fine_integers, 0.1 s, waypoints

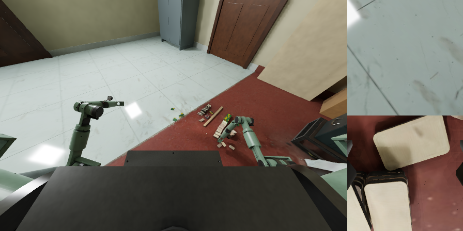R 511 -469 32, 1 0 -100, -77 64 -1, 59. L 675 456 367, 74 1 -67, -2 -100 -3, 75. Base. Camera 104 2 941, 61 0 -79, 0 -100 1
51142,-46886,3154,-13343,28361,-58,5915,67477,45606,36654,-28546,391,-12679,7540,0,0,0

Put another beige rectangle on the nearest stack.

50942,-46886,2554,-13072,28502,-59,6048,67483,45629,36646,-28585,504,-12696,7540,-1,0,-4
